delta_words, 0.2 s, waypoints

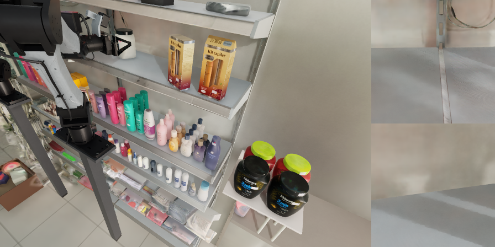R -245 202 789, 69 4 72, 72 -1 -69, 98. L -670 173 964, 50 18 85, 86 0 -50, 98. Camera 600, 5 60 80, 100 -8 0

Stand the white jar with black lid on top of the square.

R left 22 away 21 cw 3 open 1 L open 1
